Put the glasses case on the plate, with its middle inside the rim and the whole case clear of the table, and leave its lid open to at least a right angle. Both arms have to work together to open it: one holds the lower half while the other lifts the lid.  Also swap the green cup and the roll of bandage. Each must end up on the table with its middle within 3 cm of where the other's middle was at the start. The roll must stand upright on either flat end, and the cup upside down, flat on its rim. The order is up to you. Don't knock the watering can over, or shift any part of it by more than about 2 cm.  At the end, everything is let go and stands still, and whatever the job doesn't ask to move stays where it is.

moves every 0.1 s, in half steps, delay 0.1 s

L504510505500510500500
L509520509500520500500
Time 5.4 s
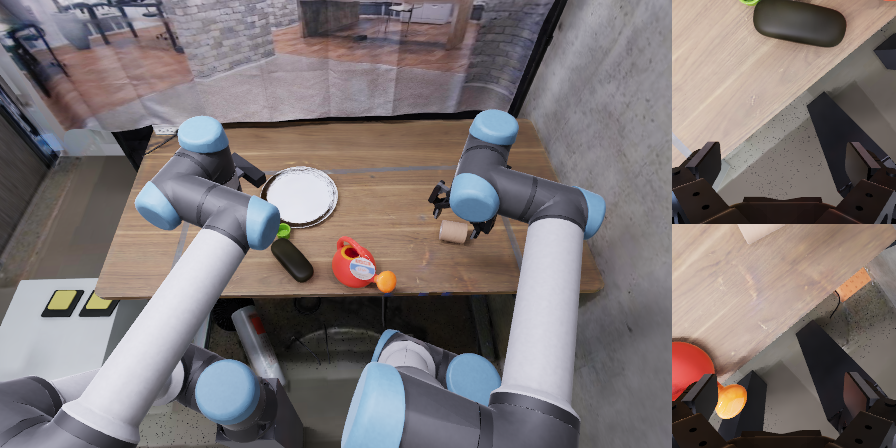C557 R570692373501600498578498437085 L444691371498600500576502436085

L515538519500538500500
L521556524498552499500
L526574532498568499500
L531586536497578501500
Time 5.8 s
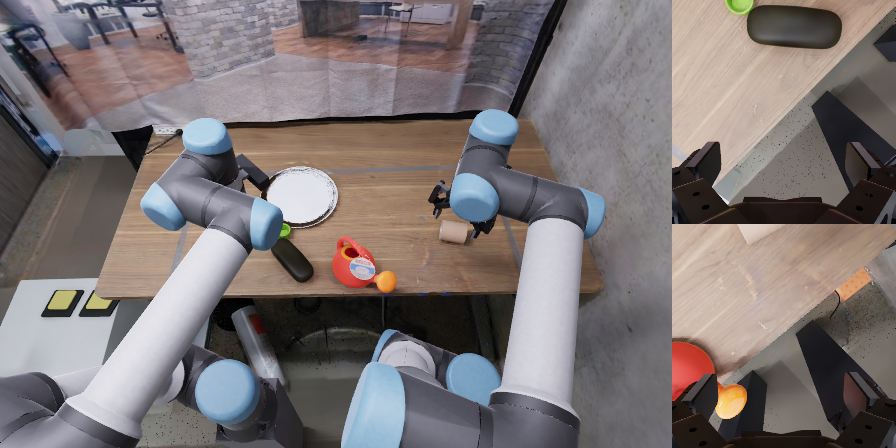C557 R570692373501600498578498437085 L446694373499600501567502426085

L534594538497586501500
L536598539497590501500
L538600540497592501500
L537602542497594501500
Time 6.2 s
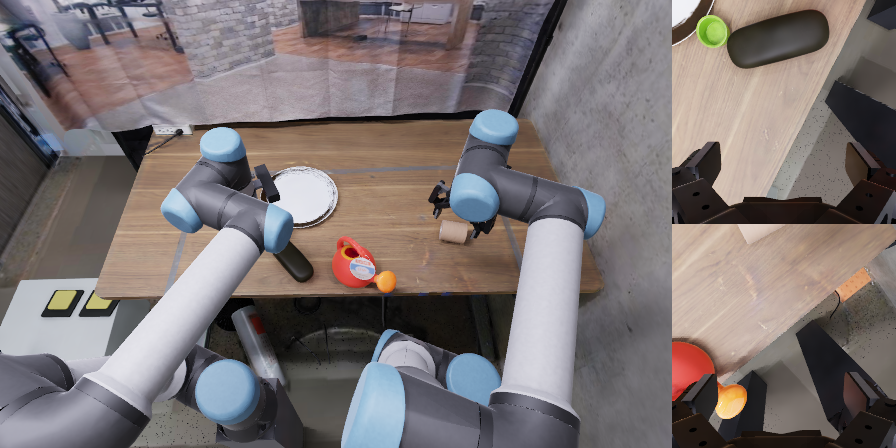C557 R570692373501600498578498437085 L450704378499600501539501408085

L537602542498594499500
L537604542498594499500
L538604540498594499500
L538604540497594501500
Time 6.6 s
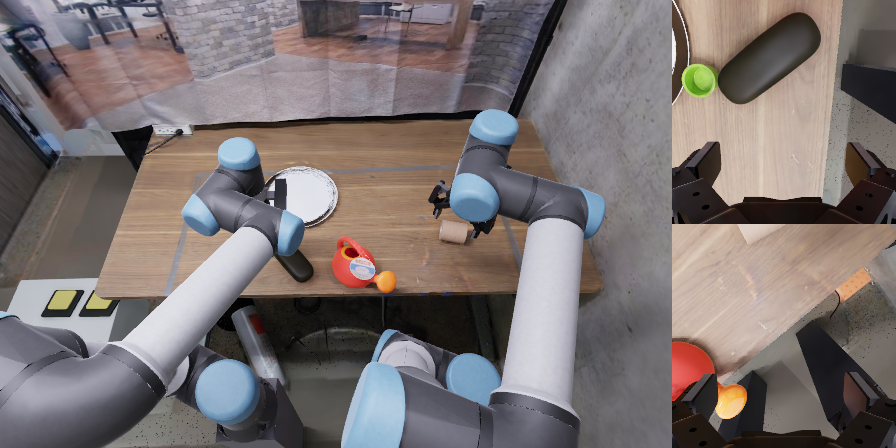C557 R570692373501600498578498437085 L454716384499600501500501400085

L538602540497594501500
L538602540497594501500
L535596536497590501500
L534592535497584501500
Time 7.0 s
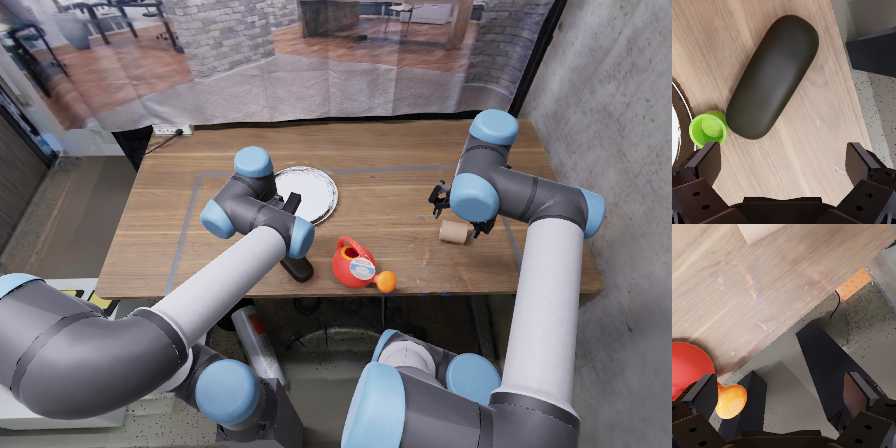C557 R570692373501600498578498437085 L459727389500600501462501407085

L530582529498574499500
L526574524498566499500
L521560520498552499500
L517550515497542501500
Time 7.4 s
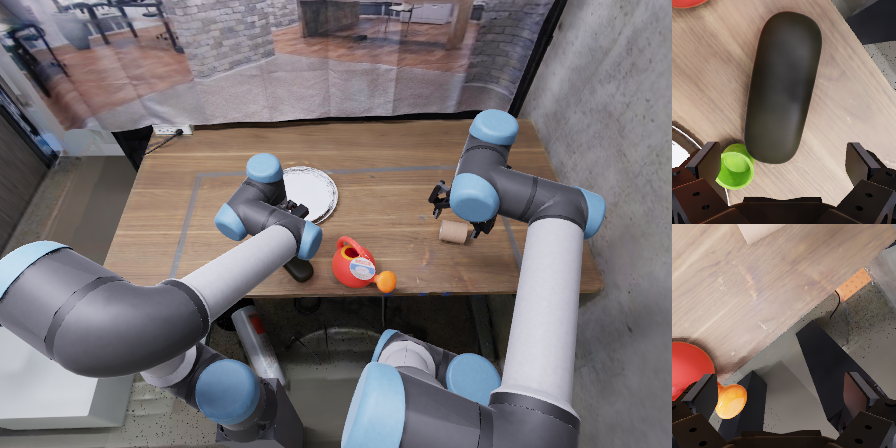C557 R570692373501600498578498437085 L463737394500600501435501424085

L512536508497528501500
L505524503497518501500
L503514499499510502500
L502510496
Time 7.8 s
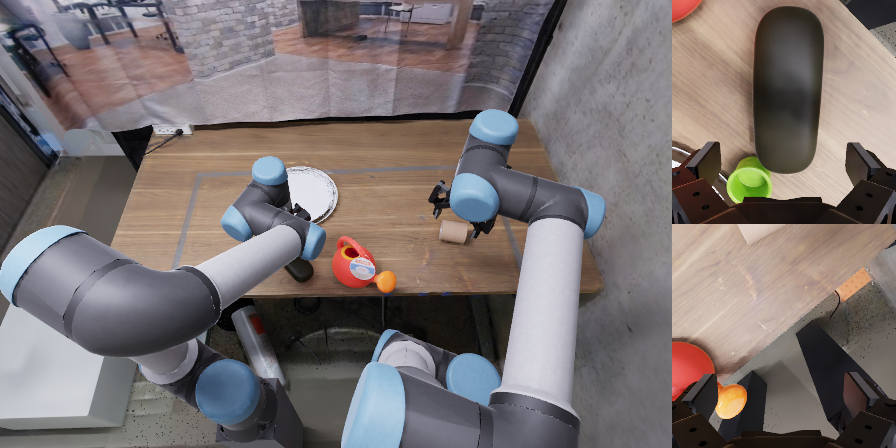C557 R570692373501600498578498437085 L464741395500600500425500434085

L500506496
L500506496
L500506496
L499504497
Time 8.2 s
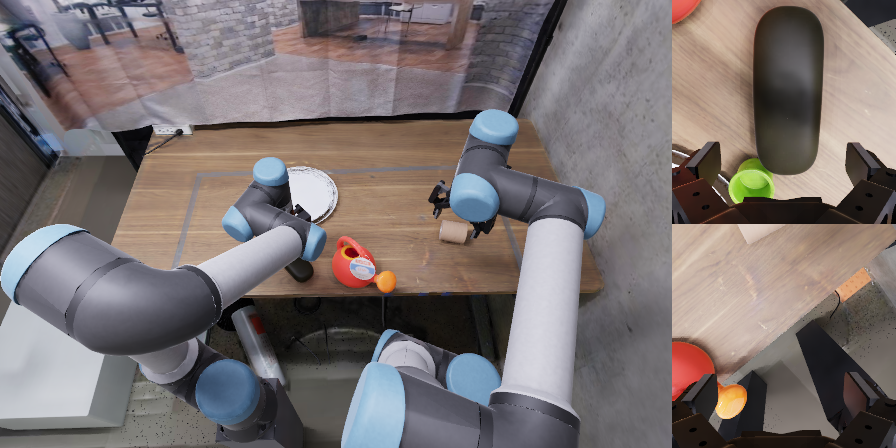C557 R570692373501600498578498437085 L464742395500600500424500435085

hold
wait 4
L498514499
L498530499
L497554501
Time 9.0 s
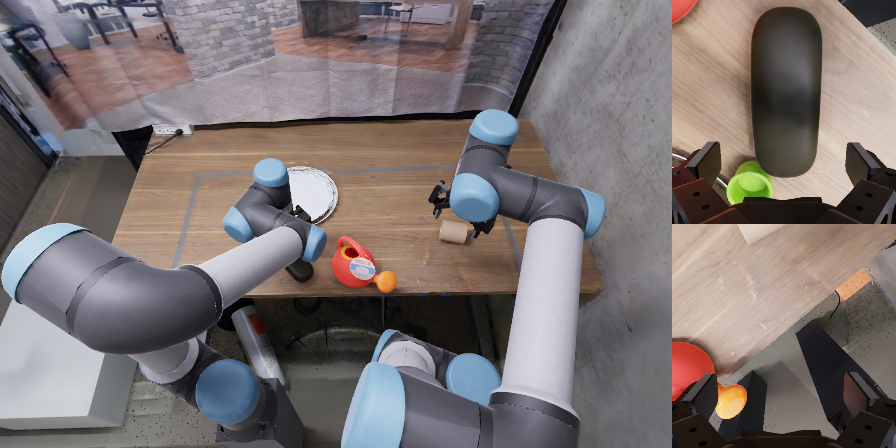C557 R570692373501600498578498437085 L464743395499600500424500435085

L496574500
L496580500
L494580499
L494570499
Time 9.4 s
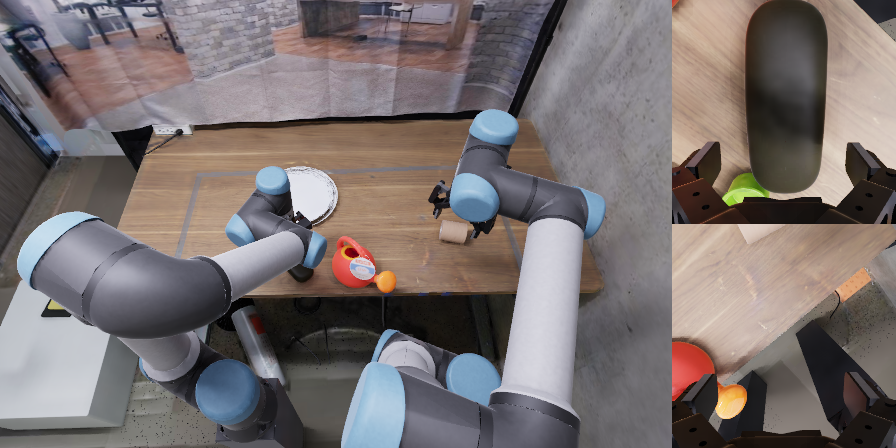C557 R570692373501600498578498437085 L464750395499600500424500435085

L494558499
L496540500
L496526500
L497514501
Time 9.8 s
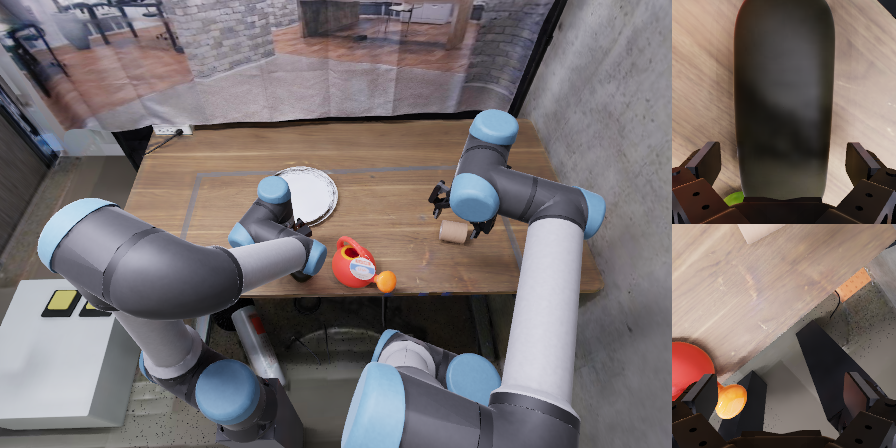C557 R570692373501600498578498437085 L464758395499600500424500435085

L497508501
L497504501
hold
hold
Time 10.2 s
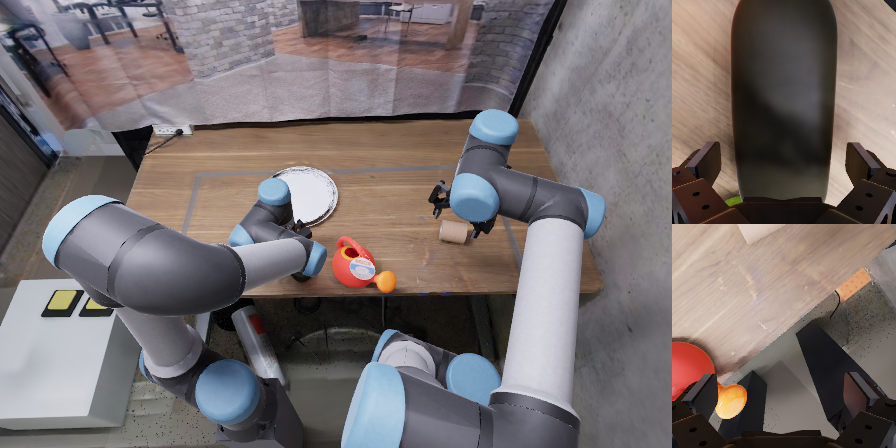C557 R570692373501600498578498437085 L464759395499600500424500435085

hold
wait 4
L500498500500500500460
L500498500500500500460
L500498500500500500460
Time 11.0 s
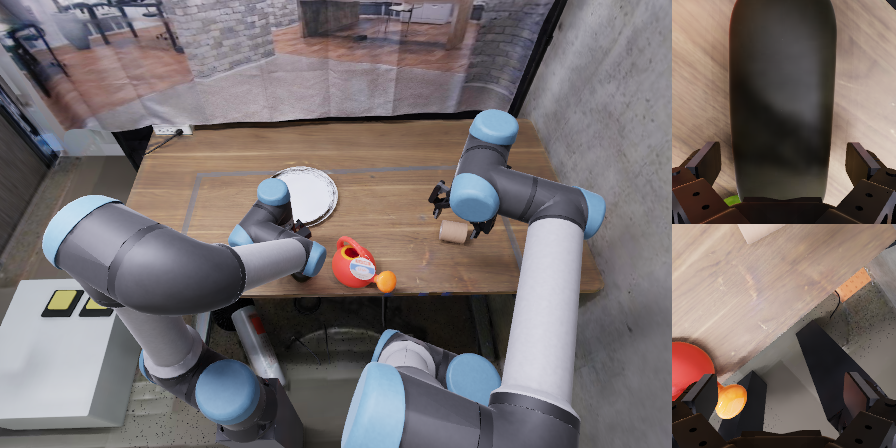C557 R570692373501600498578498437085 L463759395499600500424500435085

hold
L502498501500500500460
L502498501501500498460
L502498501501500498460
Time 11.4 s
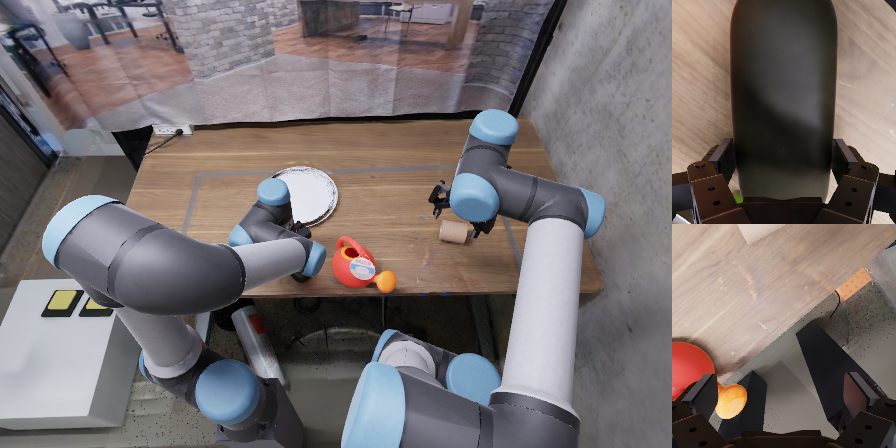C557 R570692373501600498578498437085 L463759395499600500424500435063

L502500501501500498460
hold
hold
hold
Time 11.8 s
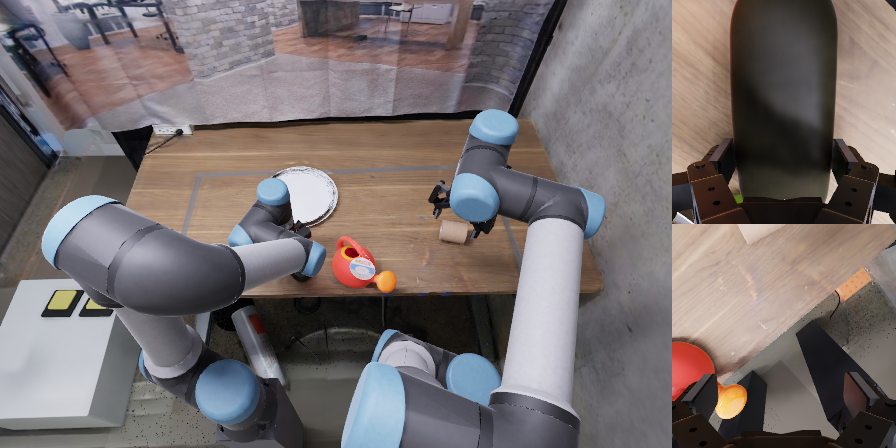C557 R570692373501600498578498437085 L464759395500600500424500435063

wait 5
R488504510506492501500 L500476496
R477510519512484504500 L500452491
R455518540521470506500 L502412510499490502490
R436526555531458509500 L501380532500480500490
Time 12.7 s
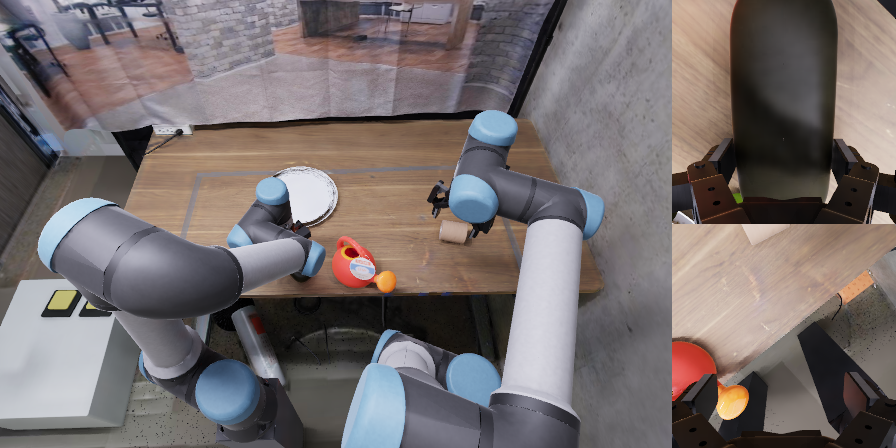C557 R569693374500600500579500439085 L463757394500600500424500435063

R417534570541446512500 L504360581500468500490
R403540580546438515500 L504352623500456500490
R394542587553432516500 L503356661500450500490
R388544591554428517500 L502364688500446500490
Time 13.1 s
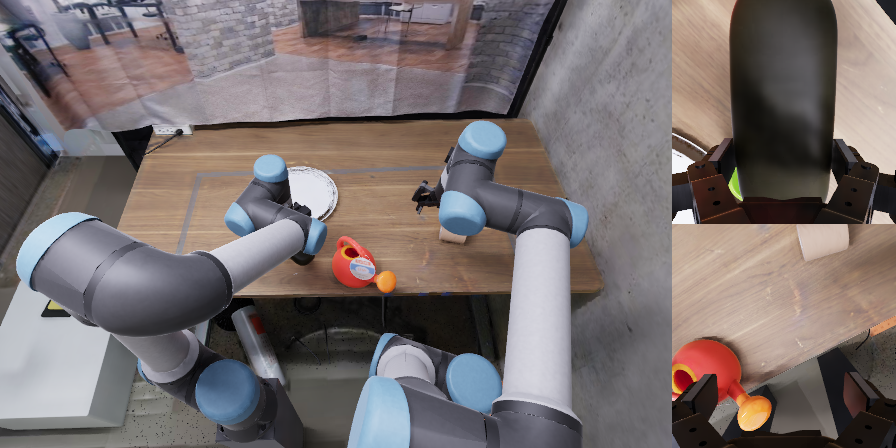C557 R560697382494599514590512457085 L464742402500600500432500427063

R385544592556426518500 L502376694500446500490
R385544594556424518500 L502386694500446500490
R383544593557424516500 L500402675500452500490
R384544591557424516500 L500414657500456500490
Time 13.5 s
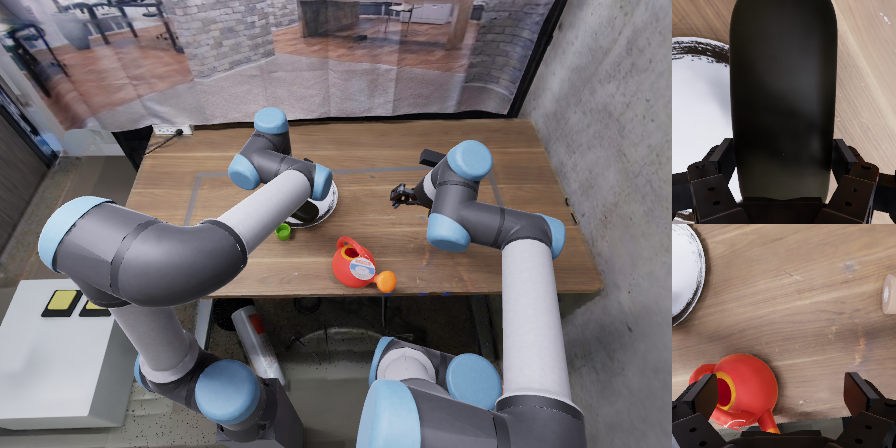C557 R547702394480592532596525490085 L464727424500600499450499413063

R382546590557426516500 L500432626500464500490
R382546590557426516500 L502444602500472500490
R383546588554426517500 L500462570500480500490
R383546588554426517500 L500476543500488500490
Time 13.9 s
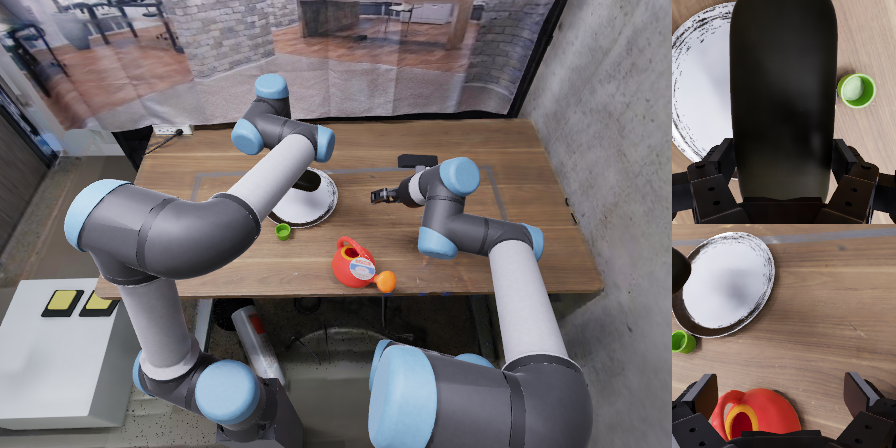C557 R533707405462581544592529526085 L464719441500600499464499407063

R383546588554424517500 L501486525500494500490
R381546587556424518500 L500492513
R382546586556424518500 L501496507
R384544586556426518500 L502496505
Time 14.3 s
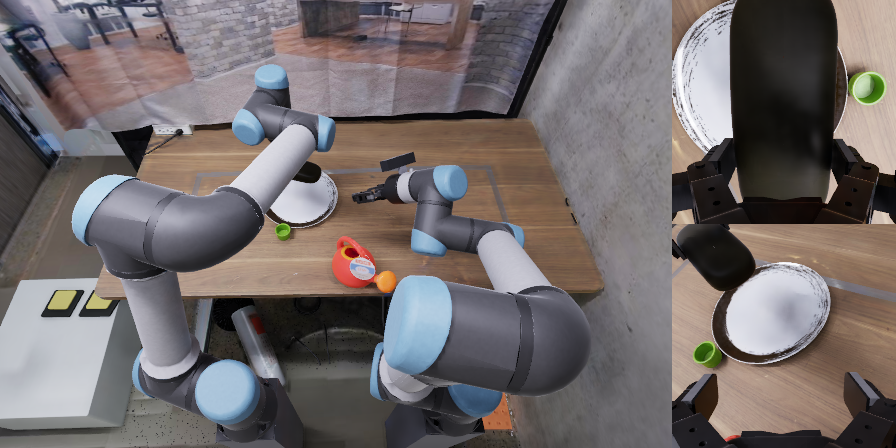C557 R519713416442567546576526559085 L464716444500600499467499405063

R390542583554430517500 L501498503
R396540579553434516500
R408534570546442515500
R419530562541448512500
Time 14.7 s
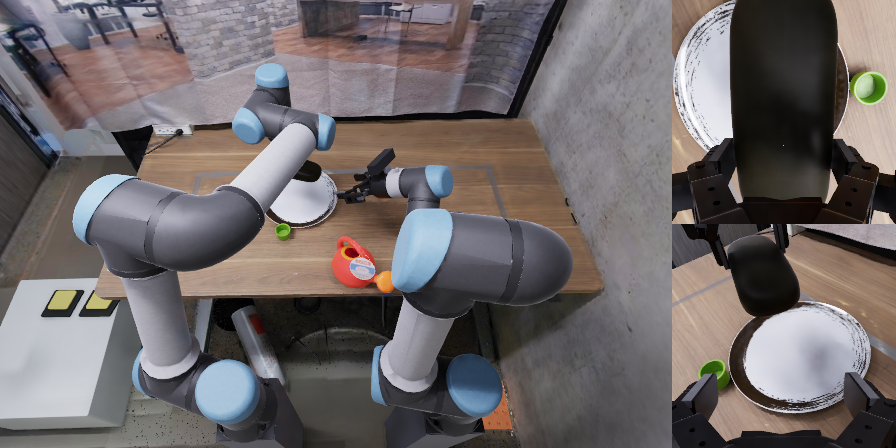C557 R506718426425553539554514583085 L464716445500600499468499405063

R434524549533458510500
R446520540528466507500
R463514528518478505500
R476508517512486504500
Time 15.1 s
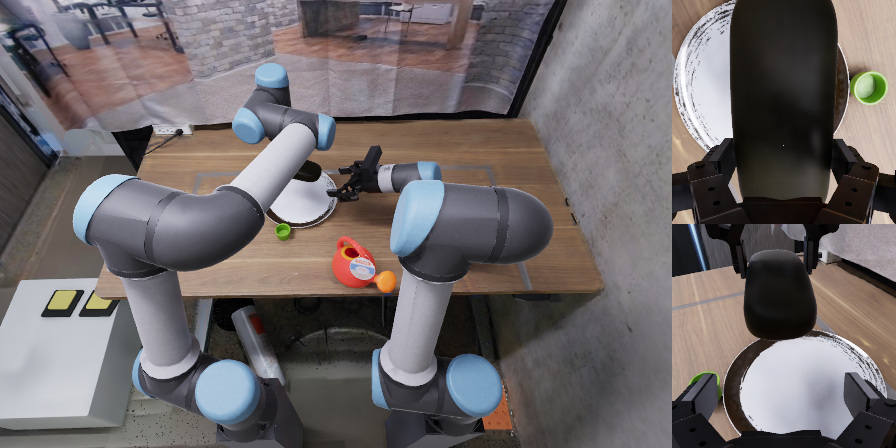C557 R497721433416544531537503593085 L464716445500600499468499405063

R486504511506492501500
R493502505
R496500503
hold
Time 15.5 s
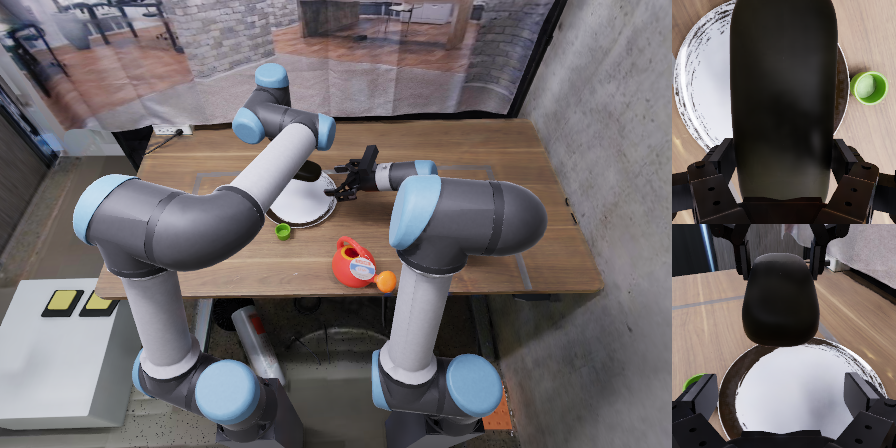C557 R495722434414543529533500595085 L464716445500600499468499405063

hold
hold
hold
hold
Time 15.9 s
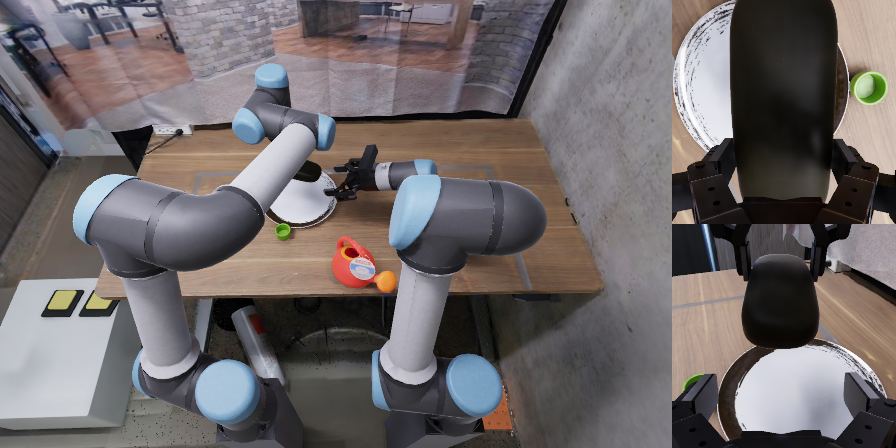C557 R495722434414543529532500595085 L464716445500600499468499405063

hold
R487500504
R473500509
R453502516
R437502522498498499500
R432504523
R432504523
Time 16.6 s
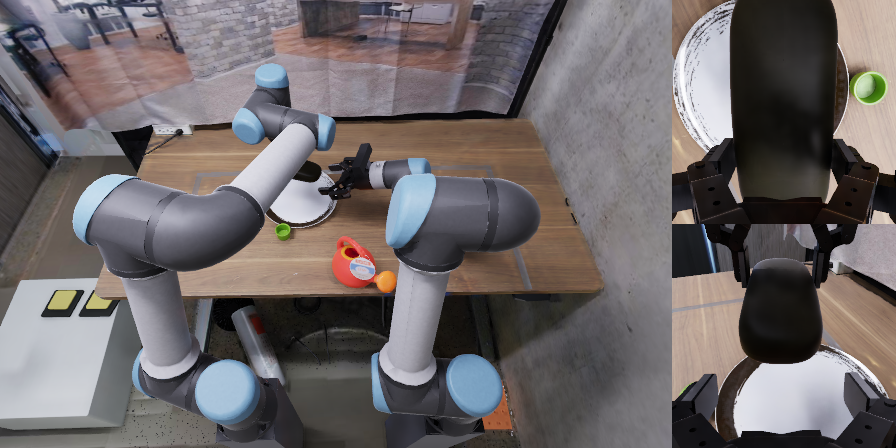C557 R490722436414543528531500595085 L464716445500600499468499405063

R440502521
R450502519
R464502513
R478500509
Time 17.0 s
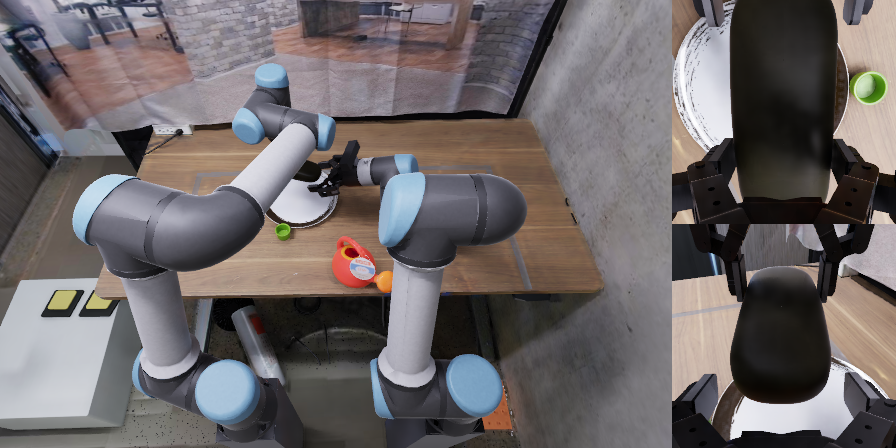C557 R483722439414543527531501595085 L464716445500600499468499405063

R488500505
R495500502
hold
hold
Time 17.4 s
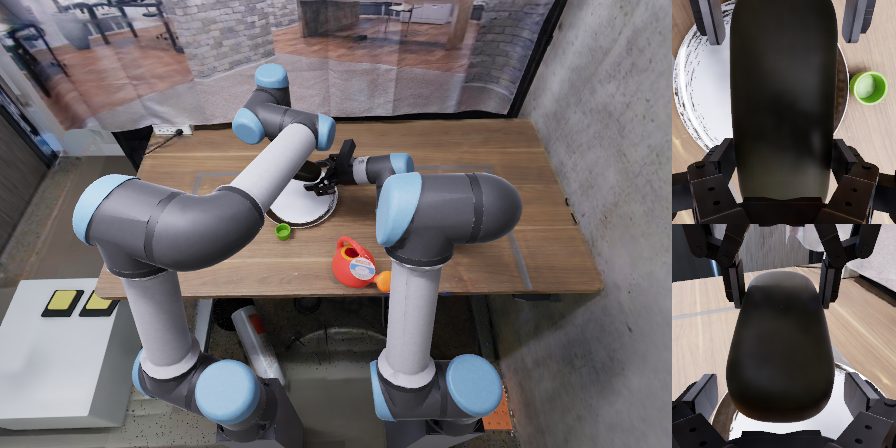C557 R481722439414543527531501595085 L464716445500600499468499405063

hold
hold
R502500501500502500460
R502500501500500500460
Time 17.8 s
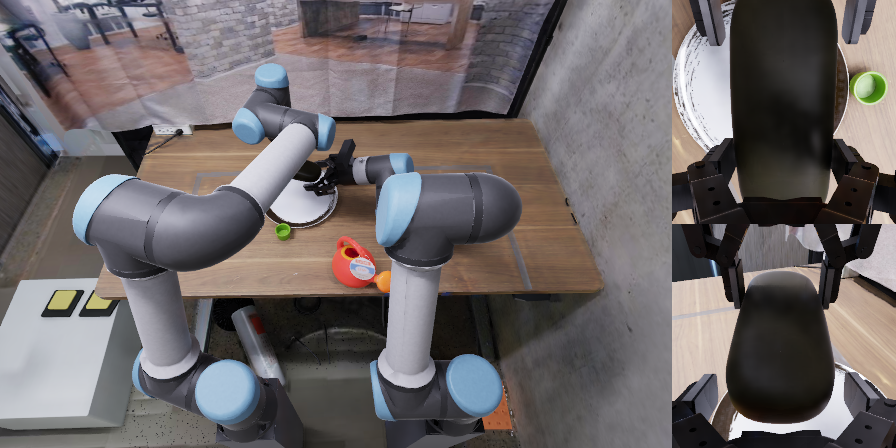C557 R481722439414543528531501595085 L464716445500600499468499405063

R500502500500500500460
hold
R500502500500500500460
R500502500500500500460
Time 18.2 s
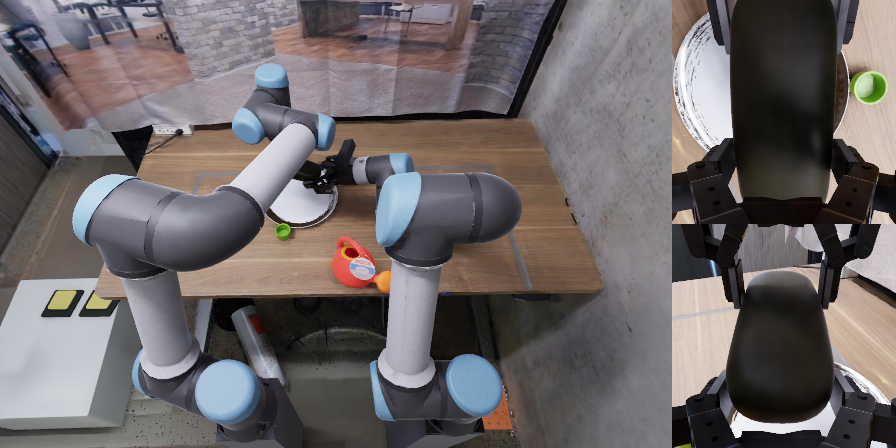C557 R481722439414543528531501595062 L464716445500600499468499405063

R500502500500500500460
R500502500500500500460
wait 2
R500502500497500501490 L500498500505500498490
L500496500511500497490
R501502498492500503490 L501494498520500492490
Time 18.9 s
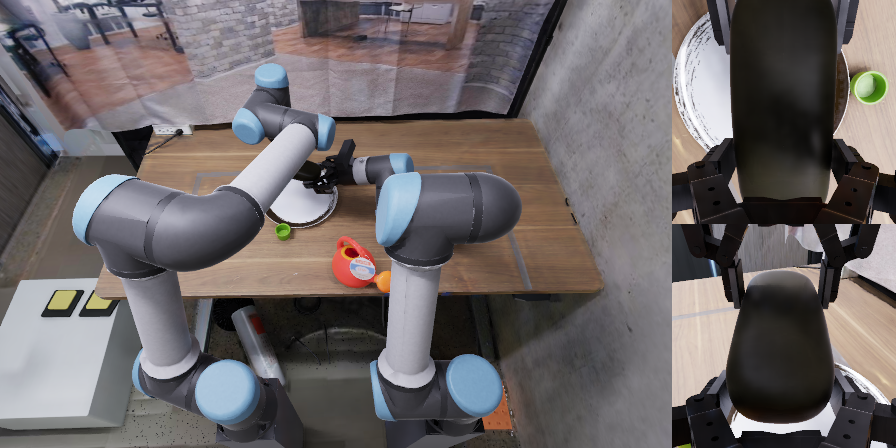C557 R481723439414543528531501595062 L464716445500600500468500405063

R501504498489500503490 L501492498528498490490
R501504498487500504490 L501488498538498488490
R499504497486500506490 L499486497544498484490
R499504497484500505490 L500484496551498484490
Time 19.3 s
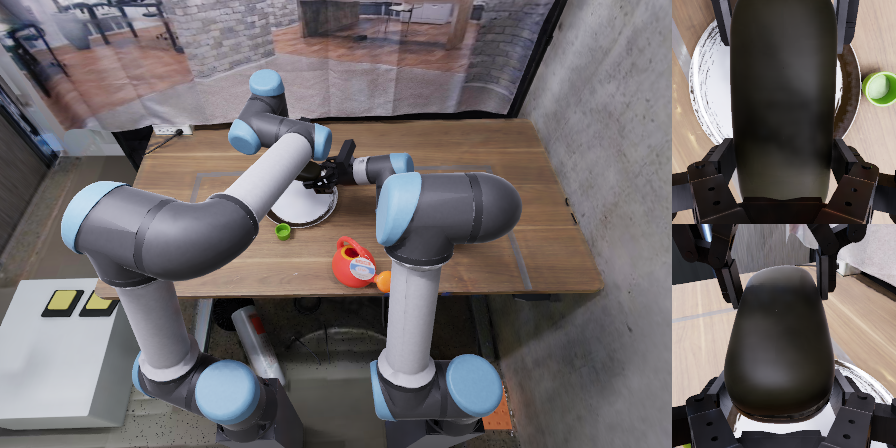C557 R480723439414543526531505595062 L464715445503599510468511406063

R499504497481500506490 L498482495557500482490
R499504497478500507490 L499480493563500478490
R498504495478500509490 L498478490567500478490
R498504495476500508490 L497478487571500476490
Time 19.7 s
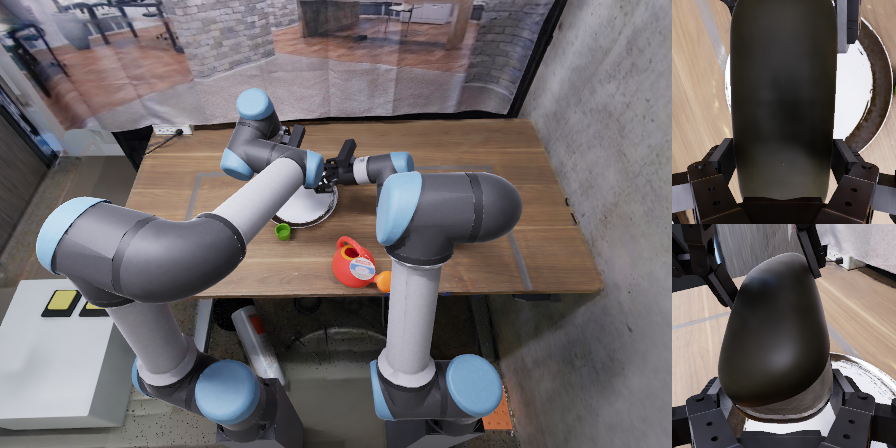C557 R480724439413543523531512594062 L464714444511594532470534411063

R498504495476500508490 L496478487573498477490
R496504494476500508490 L497480485574498475490
R496504494475500510490 L495480484574498475490
R497502492477500510490 L496482482571498476490
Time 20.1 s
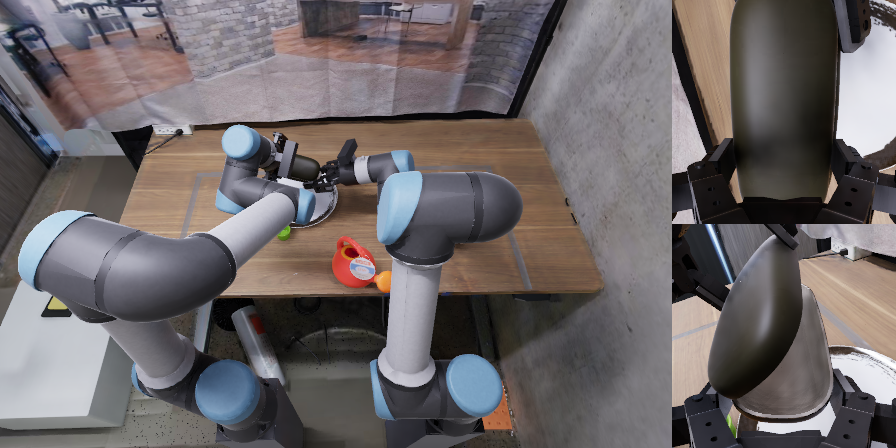C557 R480725438412543519531522592062 L463712443519579558475561425063

R497502492478500509490 L495484479570500477490
R497502492479500510490 L497486480565500479490
R496502494480500508490 L497488480560500479490
R496502494483500507490 L496490482554500483490
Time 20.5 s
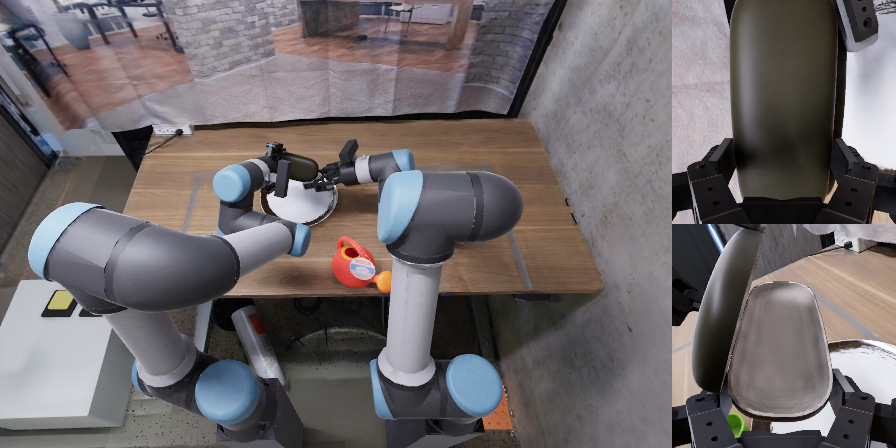C557 R480725438410541515530532590062 L463710441526557578482582446063

R496502494483500507490 L497492485548500484490
R498502495486500506490 L498494486540500487490
R498502495488500505490 L499496488533500488490
R499502497492500503490 L500498491522500491490
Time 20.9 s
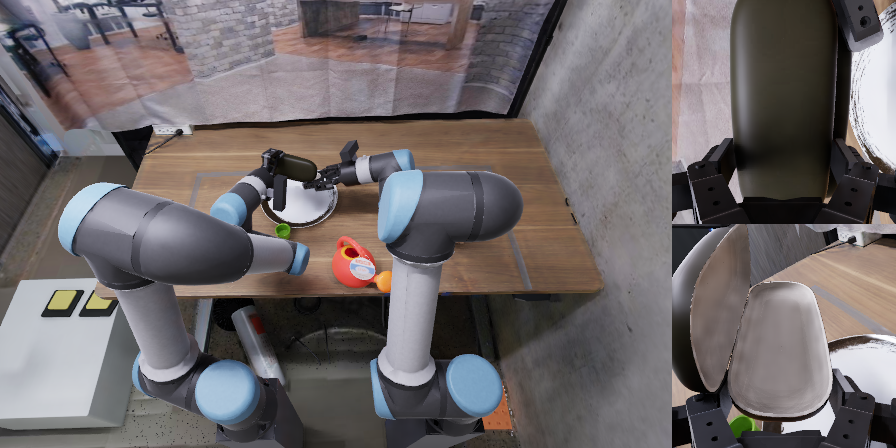C557 R480725437409539513529539587062 L462709439529538588488593464063

L501500494514500494490
L502500496508500497490
hold
hold
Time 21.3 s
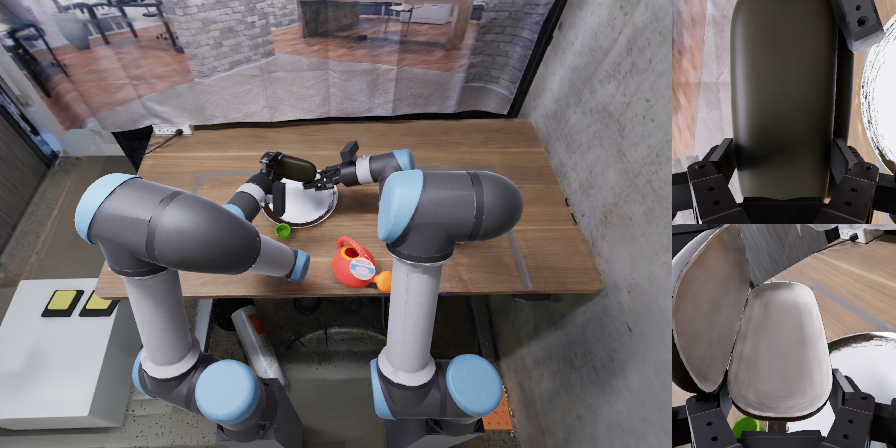C557 R480725437409539512529541586062 L462709438530530590491595471063

hold
hold
hold
hold
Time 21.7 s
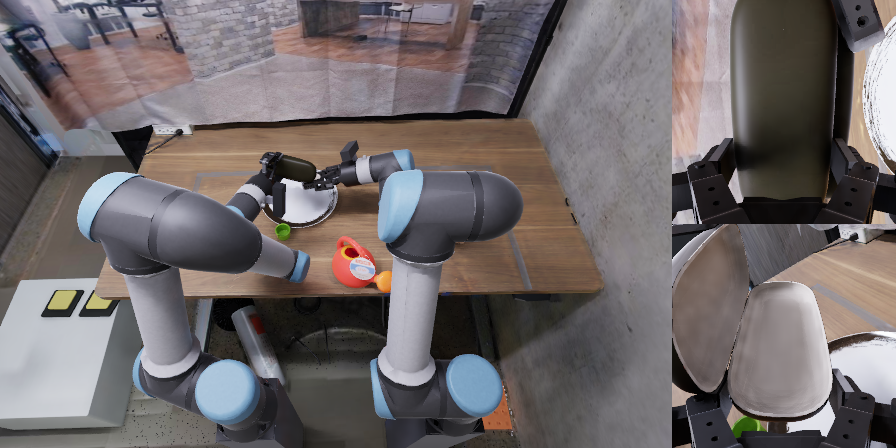C557 R480725437409539512529541586062 L461709438530529591491596472063

hold
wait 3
L504500502500500500521
L503500499500500500521
L503500499500500500521
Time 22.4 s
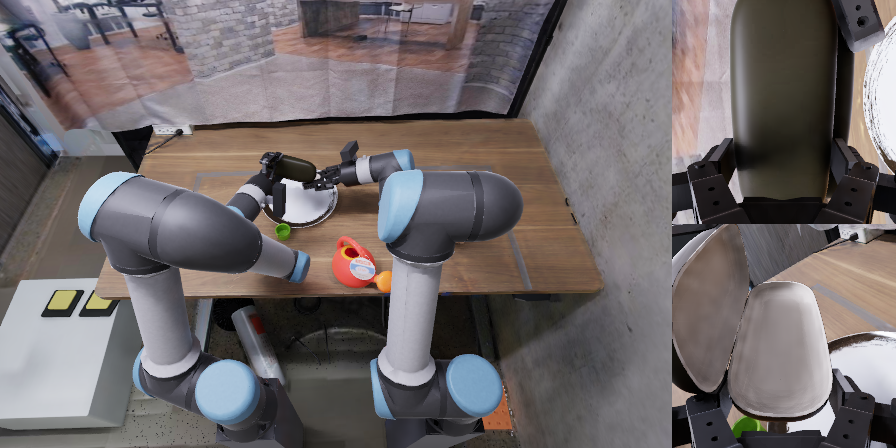C557 R480725437409539512529541586062 L461709438530529591491596472063

L503500499498500499521
L503500499498502499521
L502502501497500501506
L491496482
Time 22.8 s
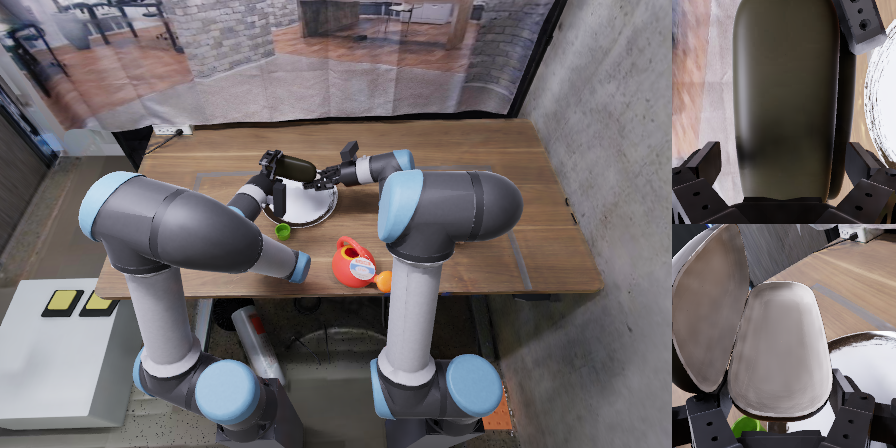C557 R480726437409539512529542586062 L462709438530529591491596472084

L483488462
L455482448492500503500
L430476439486500506500
L387478453473500509500
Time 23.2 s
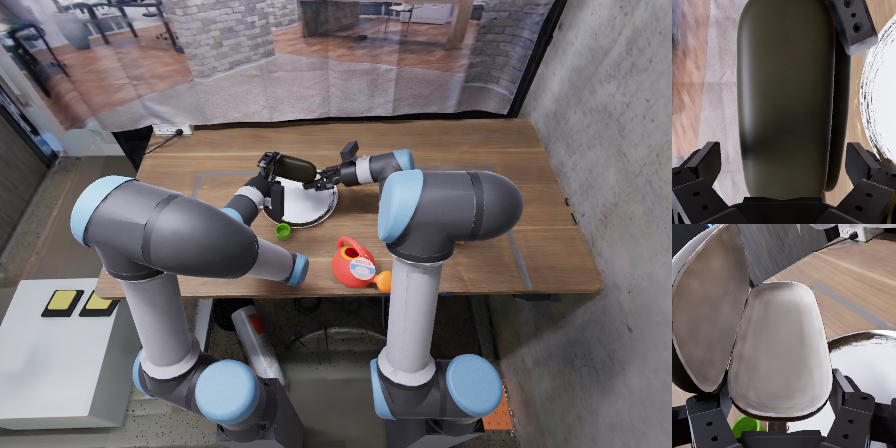C557 R480726437409539512529542586062 L460707435530531590491595471084

L351480471462500512500
R500516513507496495490 L334486491457500514500
R501532530515492492490 L327488508456500516500
R502564553529484483490 L342490515460500513500
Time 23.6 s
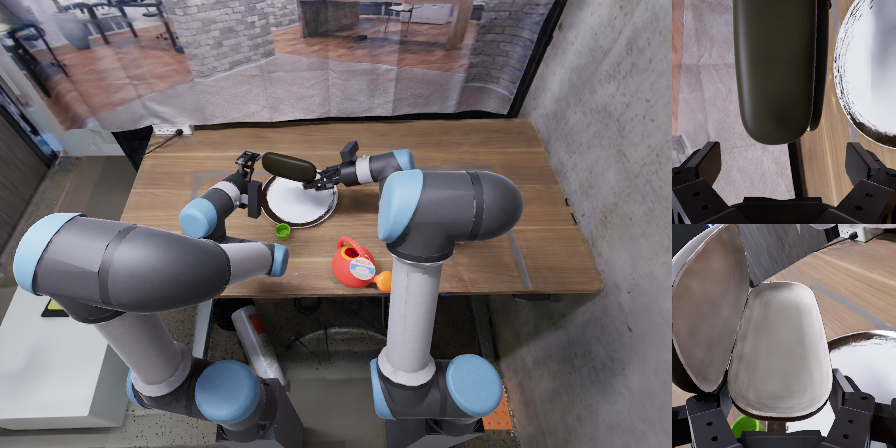C557 R480726437409539512529541587062 L445706431528544585486590458084

R501590572540478475490 L357490521464500513500
R503614582550474469490 L383492518470500510500
R502632589554472465490 L403492518476500508500
R503634578550474467490 L433494513484500505500
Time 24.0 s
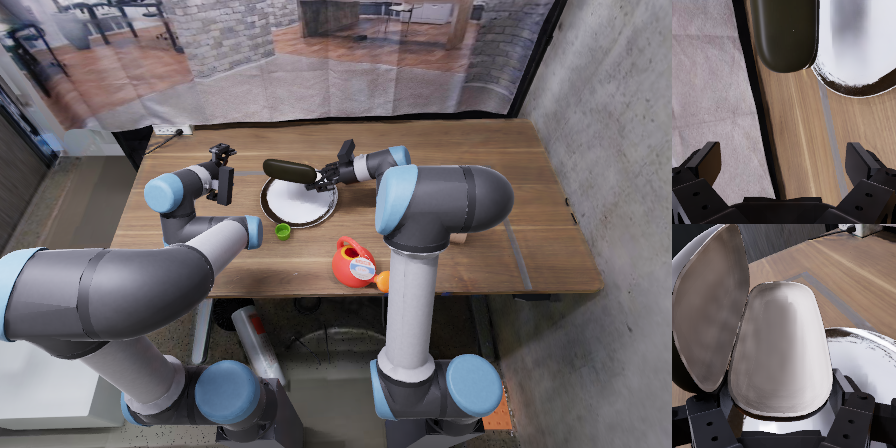C557 R480736445412546511525525594062 L428705433526559577481581444084

R503630564546476472490 L455494508491500504500
R501612546532482481490 L473496504
R501596530523488487490 L483496503
R498578517513492493490 L490496502
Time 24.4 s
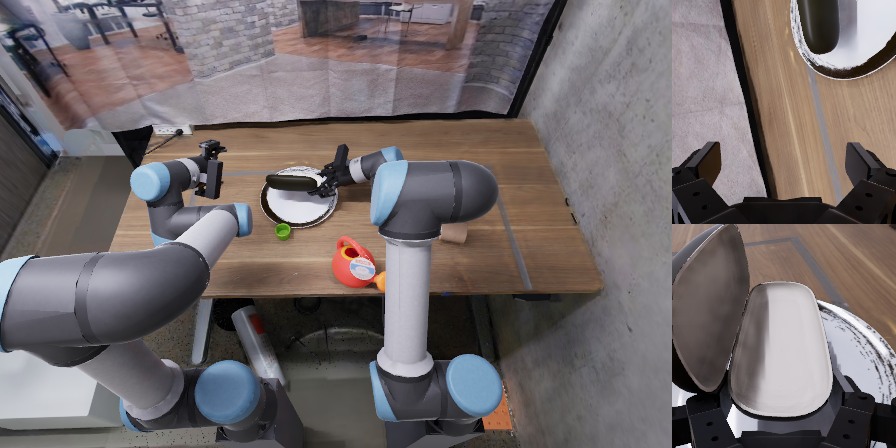C557 R481751453417554512517505598062 L422705434525563574480578440084

R498564508506496496490 L493496501
R498544504 L495498502
R497528501 L496498500
R498516499
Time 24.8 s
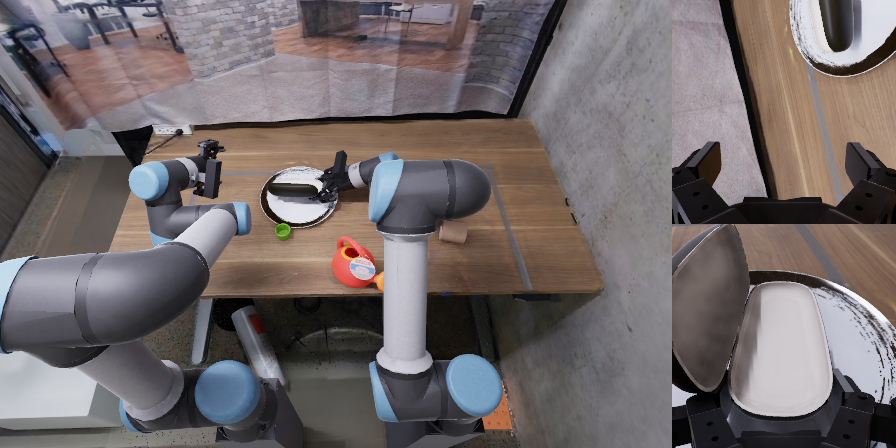C557 R481759455418555512515501599062 L422704434525563573480577440084

R498508499
R498504499
hold
hold
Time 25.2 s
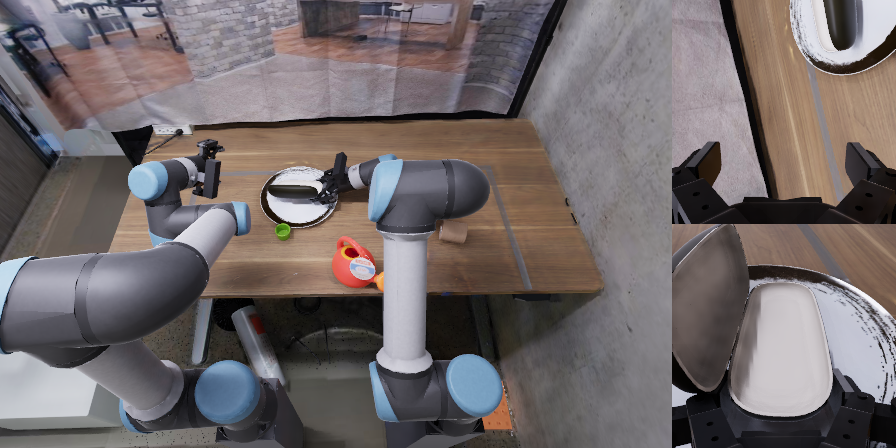C557 R481760455418555512515500599062 L421704434524563574480578440084

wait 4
R500500500500500500524
R500500500500500500524
R500500500500500500524
R500500500500500500524
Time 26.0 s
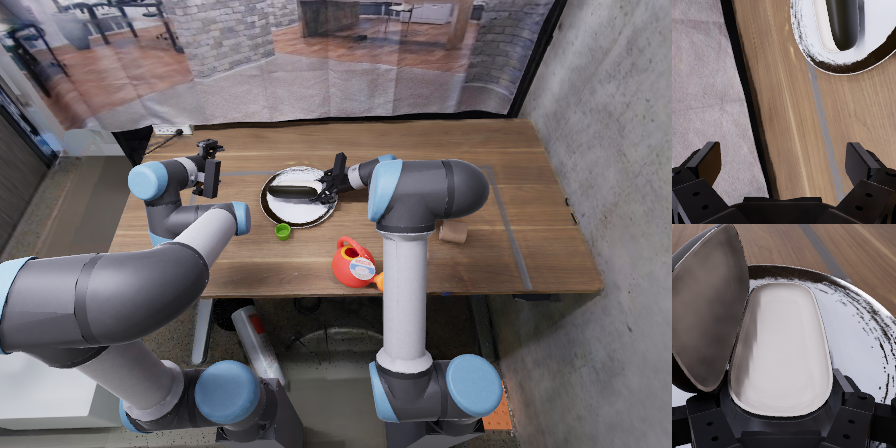C557 R481760455418555512515500599064 L421704434524563574480578440084

R500500500500500500519
hold
R517496497 L512510495495508504500
R534490495 L521518490491514509500
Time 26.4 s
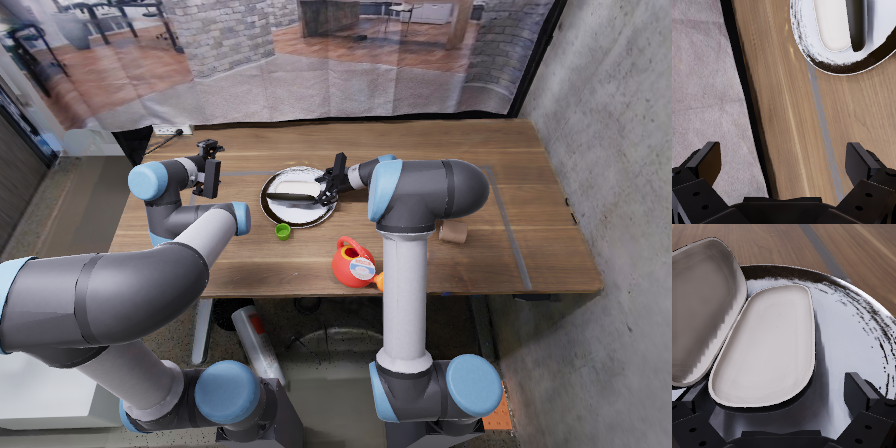C557 R481760455418555512515500599085 L421704434524563574480578440084

R551482492 L539534482482528518500
R563474492 L554546474476538526500
R578450488 L569558466469550534500
R588430487 L579566460466558541500
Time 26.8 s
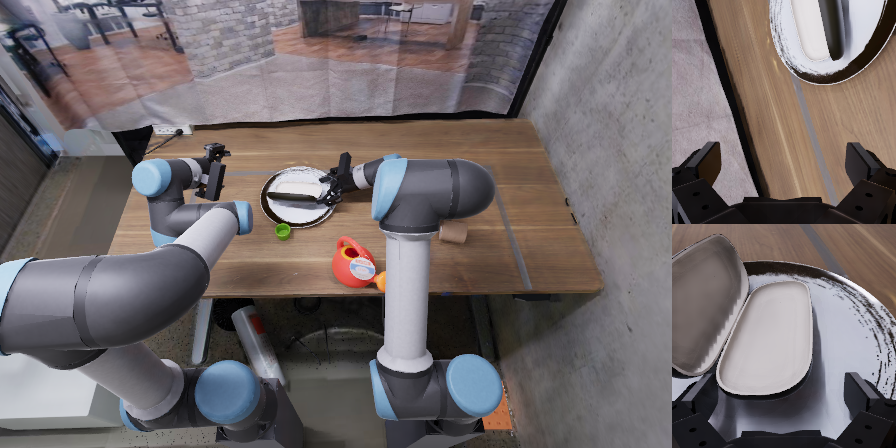C557 R485759454418555512514500599085 L425708432527569567469572438084

R605410480499502497500 L585572456461564545500
R617398474 L589576454460566547500
R646408456498504495500 L592576453459568549500
R672424440497504492500 L592576453459568549500
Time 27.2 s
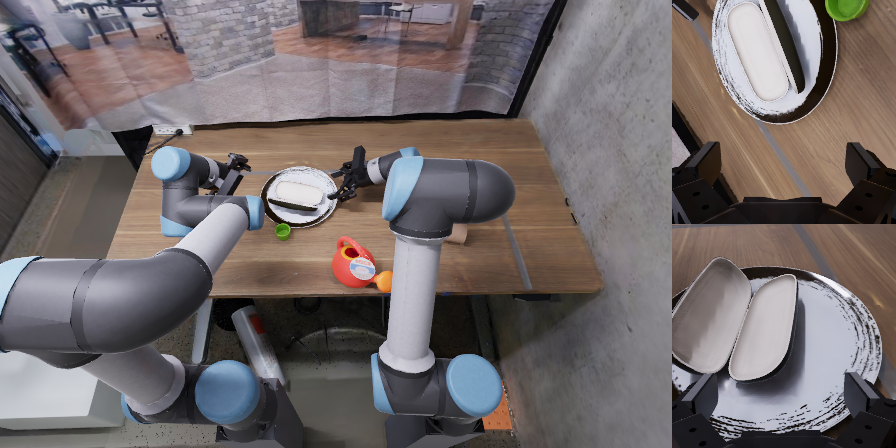C557 R497750452418556512515500599085 L435717427528583548442554439084

R696448425498504490500 L592576453459568549500
R709468416498504490500 L590576452459568549500
R715482410498504490500 L586574454460566547500
R719490406498504490500 L580570458462562543500
